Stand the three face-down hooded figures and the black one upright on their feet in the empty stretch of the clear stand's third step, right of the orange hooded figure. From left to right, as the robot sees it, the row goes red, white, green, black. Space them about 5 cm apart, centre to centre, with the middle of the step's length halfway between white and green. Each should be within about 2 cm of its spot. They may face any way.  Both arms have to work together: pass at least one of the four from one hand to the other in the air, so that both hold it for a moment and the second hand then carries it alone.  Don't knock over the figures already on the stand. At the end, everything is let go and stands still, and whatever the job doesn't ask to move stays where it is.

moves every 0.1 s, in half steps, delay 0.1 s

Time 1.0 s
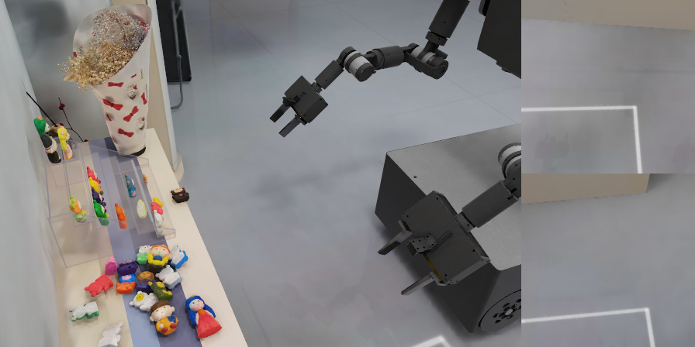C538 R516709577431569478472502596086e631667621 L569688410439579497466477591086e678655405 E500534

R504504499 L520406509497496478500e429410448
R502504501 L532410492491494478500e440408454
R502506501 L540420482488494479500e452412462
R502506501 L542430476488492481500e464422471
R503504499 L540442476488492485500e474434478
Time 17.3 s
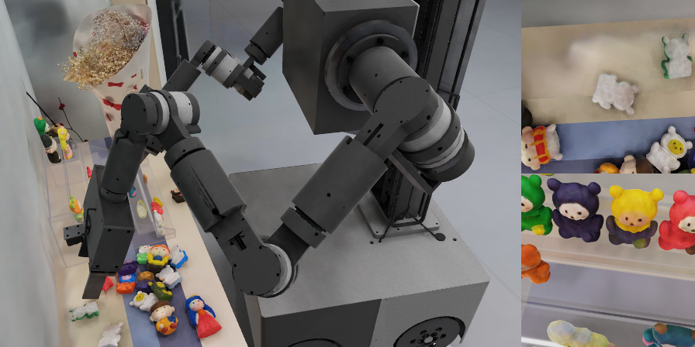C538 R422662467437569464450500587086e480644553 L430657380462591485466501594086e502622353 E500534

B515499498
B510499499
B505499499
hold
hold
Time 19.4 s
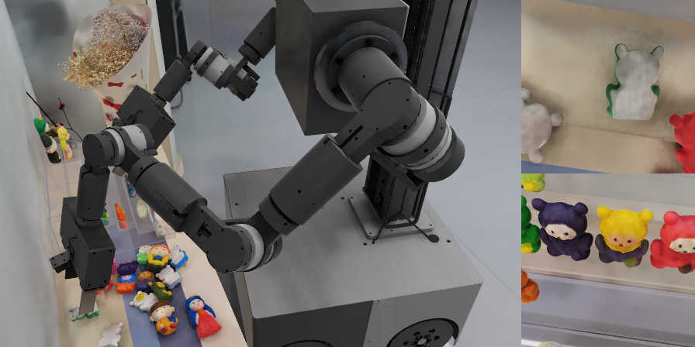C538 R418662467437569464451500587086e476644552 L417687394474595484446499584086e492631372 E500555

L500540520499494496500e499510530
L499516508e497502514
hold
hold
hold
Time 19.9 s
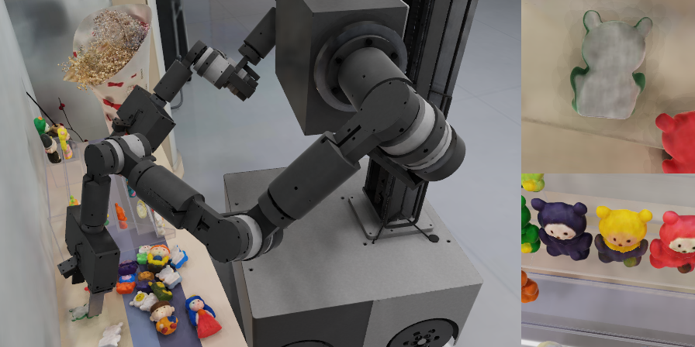C538 R418662467437569464451500587086e476644552 L416694398477596483443501582086e492633378 E500555

hold
R502502502500502498500e500500500
R503506507497506493500e500500500
R506514511492512486500e502502502
R509520516487518481500e502504502
R513524519486524477500e501504504
R516530523485530471500e502504502
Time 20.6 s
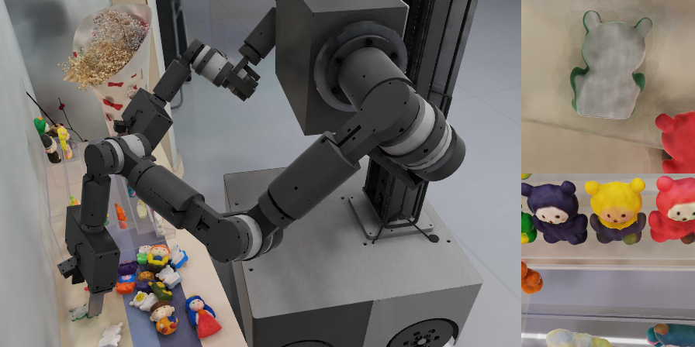C538 R420666469441573466462512592086e476644553 L416694398477596483443501582086e492633378 E500555

R522532526484534467500e503506505
R525532529482538464500e503508507
R529534530482540464500e504508509
R533534530483542462500e504510509
R539534532483546460500e504508509
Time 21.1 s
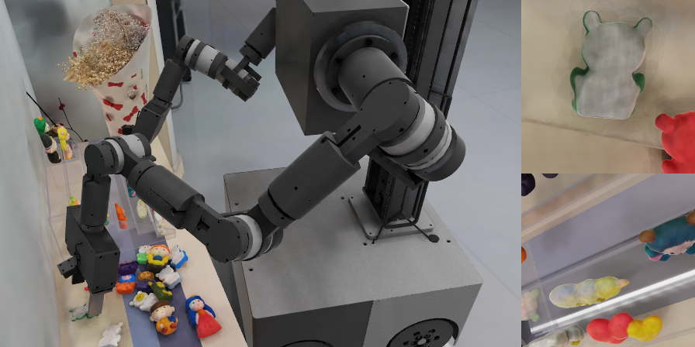C538 R425674476454584470499533594086e476645553 L416694398477596483443501582086e492633378 E500555

R541532532485548459500e504508509
R543528530487548459500e505508507
R544524528489546459500e505508507
R544522526493546462500e505508507
R544518526494546464500e505508507
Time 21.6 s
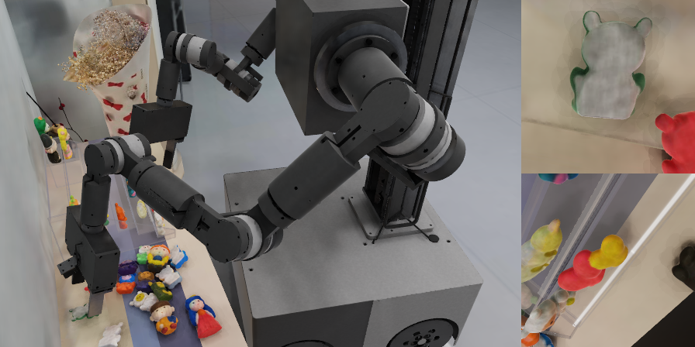C538 R437682484477594473554535577086e478648556 L416694398477596483443501582086e492633378 E500555

R544514524496540467500e505508507
R540512524498538467500e505508507
R537508521499536471500e505506505
R534506516500530476500e505506505
R530504516500524478500e503506505
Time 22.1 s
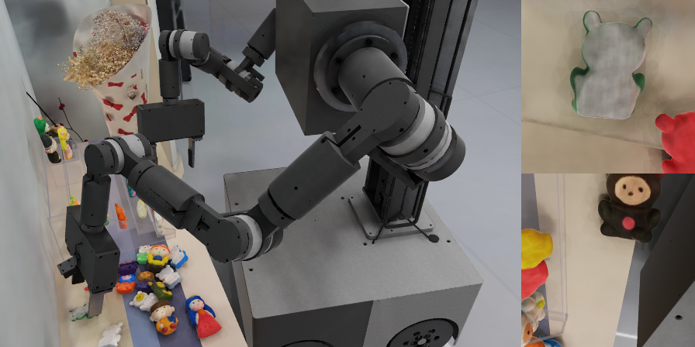C538 R449686491499597475589512544086e479650557 L416694398477596483443501582086e492633378 E500555

R522502512501520482500e503504505
R515502509502514488500e502502502
R509502504501508494500e502504502
R504502501e502502502
hold
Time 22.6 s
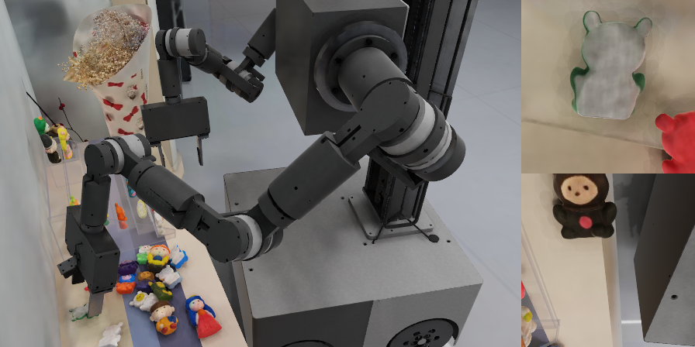C538 R453686494507597475595501531086e479650558 L416694398477596483443501582086e492633378 E500555

hold
hold
hold
R498510498496498499485 L500504498500502500485
R495522493492496499485 L498508498500502500485
R496526491492496497500e488502532 L496510497
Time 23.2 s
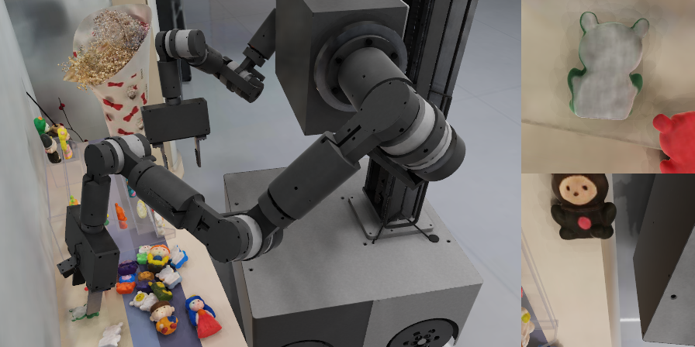C538 R453688493508596474595501532073e479651559 L416695398477596483443501582073e492633378 E500555

R496526491492498497500e483500536 L496510497
R493524495492498497500 L496510497
R495524493492496497485 L496510497500500502484
R495524493492496499485 L496510499500500502484
R495522493494498499500e489498524 L496510497
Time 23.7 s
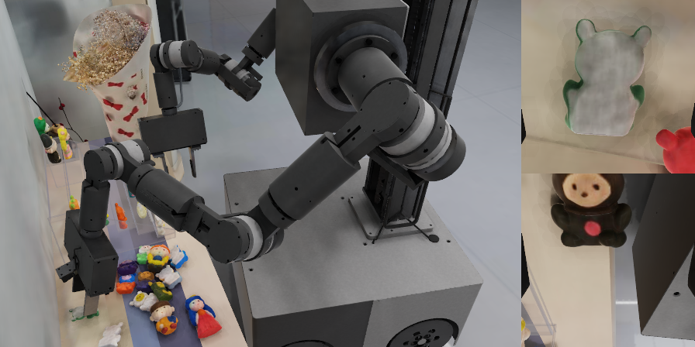C538 R452694491511594468594501535060e478652565 L415697398476596483444501583059e492634378 E500555

R495518493494498497500e485494524 L496508497
R496518497494496497500 L498506498
R497516495 L498506498
R497512495496498499500 L498506500
R501512496 L500508500
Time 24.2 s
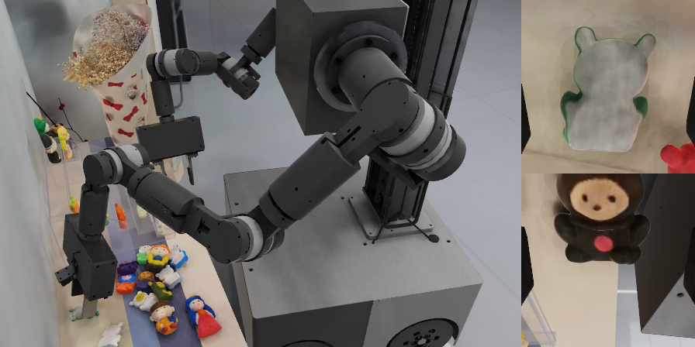C538 R451699489514592463593501537056e477652569 L414699397476595483443500582056e492634378 E500555

R501512496e492496511 L500510500
R501510494e490494510 L500510500
R501508496 L500508500
R503508496 L500508500
R503508496 L500508500
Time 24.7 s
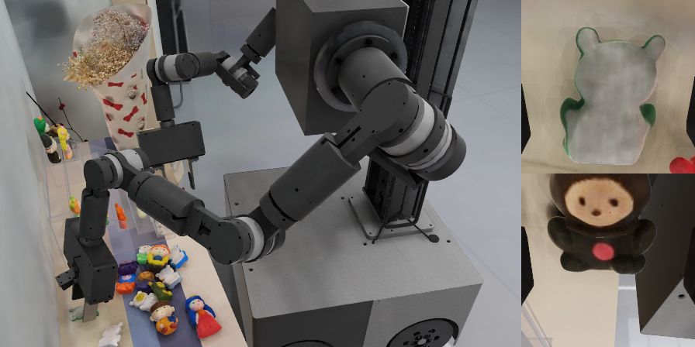C538 R451702488515591462593501538056e476652570 L414701396476595483443501582056e492634378 E500555

R501506496 L500508500
R500506498 L500506500
R500508498e490494508 L500506500
R501508496e488492508 L500506500
R500506498 L500506500
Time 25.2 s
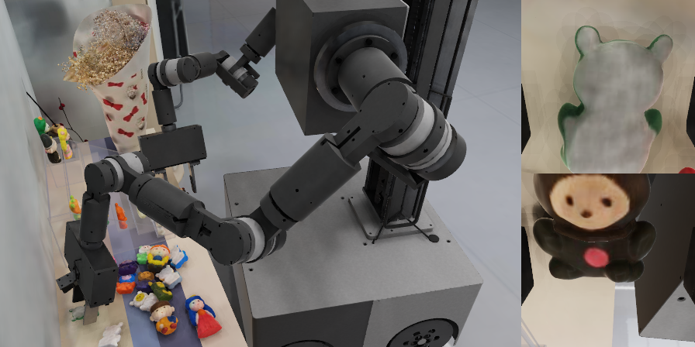C538 R452704487515591462593500538056e476651571 L414703396476595483443501582056e493635379 E500555

R500506498 L500506500
R501506496 L500506500
R501506496 L500506500
R503506496 L500506500
R501506496 L500506500
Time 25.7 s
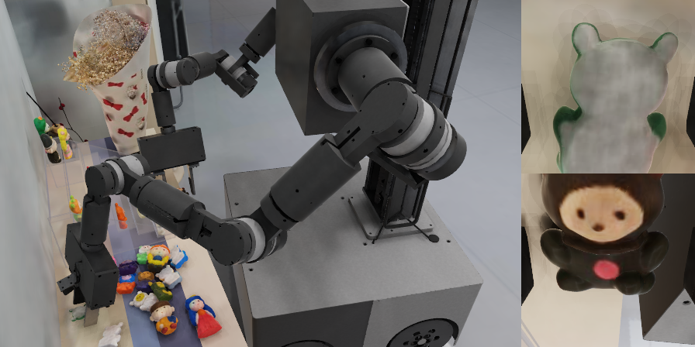C538 R451705487515591462593501537056e476651571 L414704396476595483443501582056e493635379 E500555

R500504498e493496505 L500504500
Re493496507
hold
hold
hold
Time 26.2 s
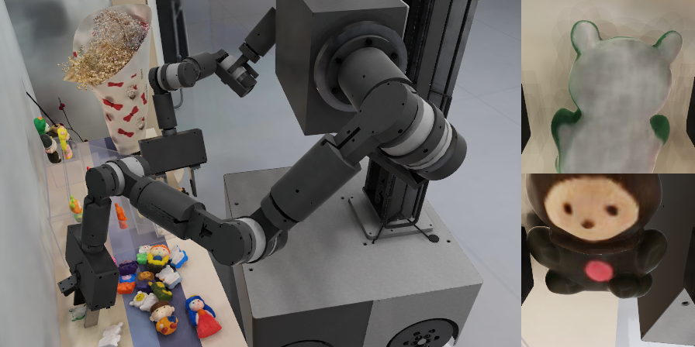C538 R452706486515591462593500538056e475651571 L414705396476595483443501582056e493636379 E500555

R500500500500500500495 L500500500500502500495
R500500500500500500495 L500500500500500500495
R500500500500500500494 L500500500500500500494
R500500500500500500494 L500500502500500500494
R500502500500500500494 L500500500500500500494
R500502500500500500494 L500500500500500500494
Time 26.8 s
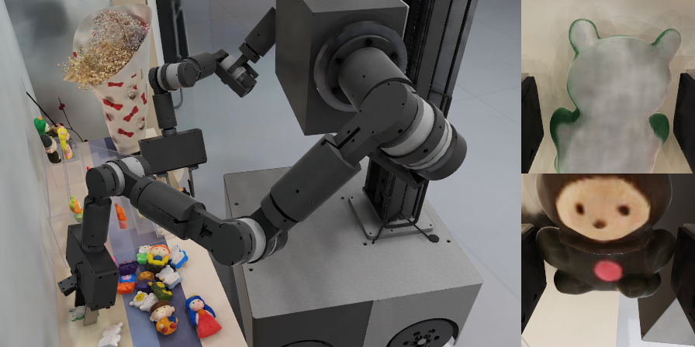C538 R452706486515591462593500537045e475651571 L414705396476595483444501583045e493636379 E500555

R500500500500500500494 L500502500500500500494
R500500500500500500495 L500500500500500500494
R500500500500500500495 L500500500500500500494
R500500500500500500507 L500500500500500500495
L500500500500500500495
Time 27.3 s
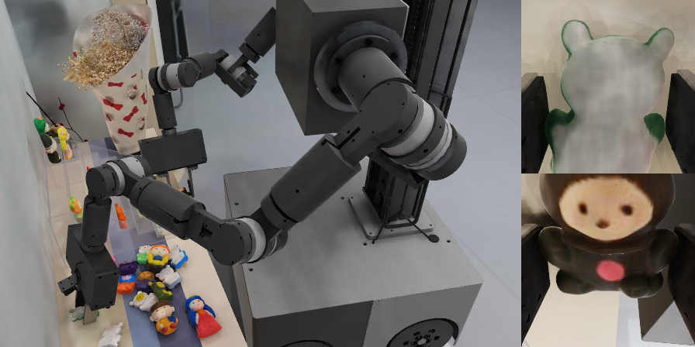C538 R452706486515591462593500537044e475651571 L414705396476595483444501583040e493636379 E500555

R502492502 L504490501500500500507
R506486503 L508478503
R506482503 L508474503
R506482503 L508474501
R506482501 L506474501
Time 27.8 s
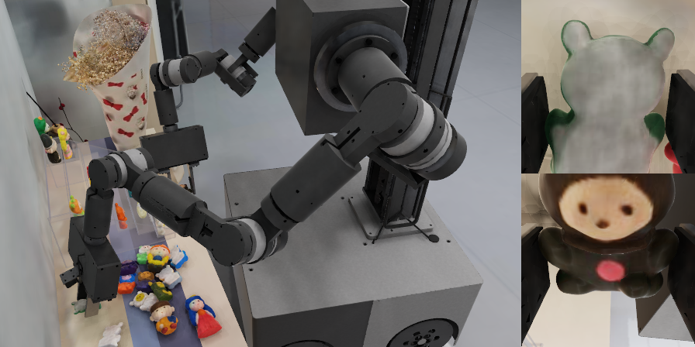C538 R453703486515591462593501538044e475651572 L416701398475595483445500583040e493636379 E500555

R506482501 L506474503
R506482503 L508474503
R506486503 L506480501
R506486501 L506480501
R506484501e488492508 L508476503
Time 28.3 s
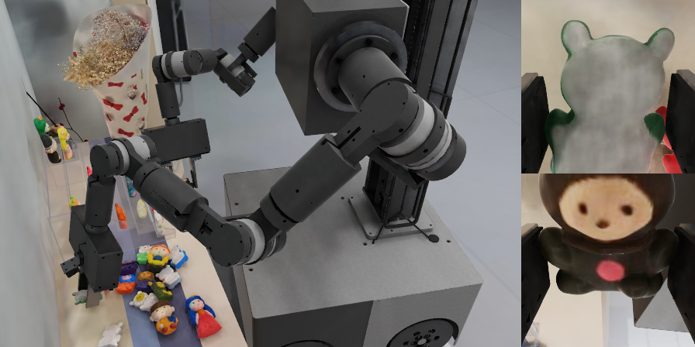C538 R455698487515591462593501538044e474650572 L417695399475595483445501583040e493635378 E500555

R506482503e488490508 L508474503e499502506
R506482503 L508474503e499502506
R506482503 L508474503
R506482503 L508474503
R506484501 L508474503
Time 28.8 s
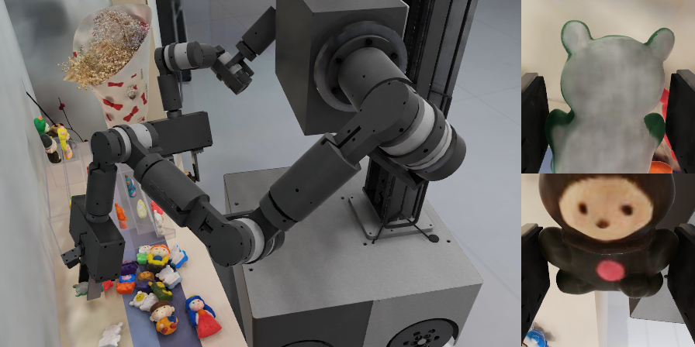C538 R456694488515591462593501538044e473649573 L419688398476595482444501583040e492634377 E500555

R506486501 L506478503
R506486503 L506478501
R506484503 L506476503
R506482501 L508474503
R506482501 L508474503
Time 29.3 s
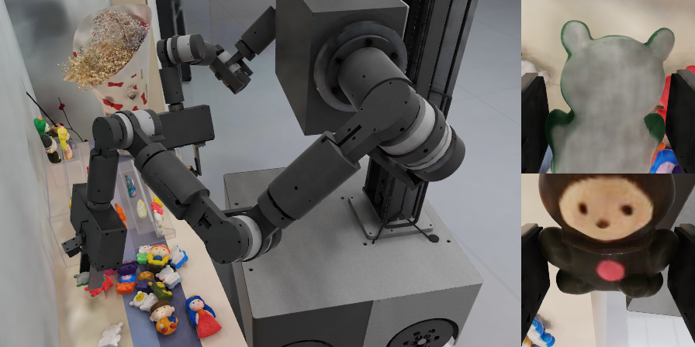C538 R458690488515591462593501537044e472648573 L421682399476595482444501583040e491632377 E500555

R506482503 L508474503
R506482503 L508474503
R506482501 L508474503
R506486501 L506480503
R504494501e491492504 L502492500
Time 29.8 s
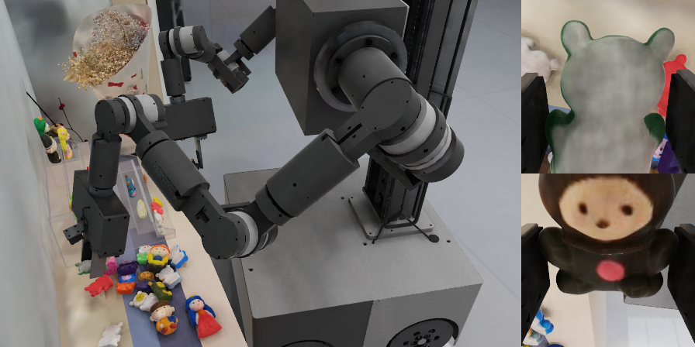C538 R459685489515591462593500537044e471647573 L423674400476595482444501583040e490630377 E500555

Re493494507
hold
hold
hold
R496504501502500502500e498498500
R480512509508496514500e494494501
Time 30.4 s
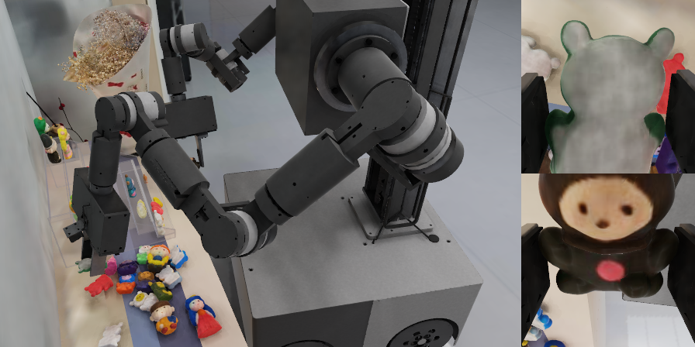C538 R460684489515591462593500537044e470646573 L423673400476595482444501583040e490630377 E500555

R460522517513492527500e490490500
R442530526517488538500e487486504
R427530533524482547500e485482505
R414524537528476556500e481478503
R404512537530472560500e481476505
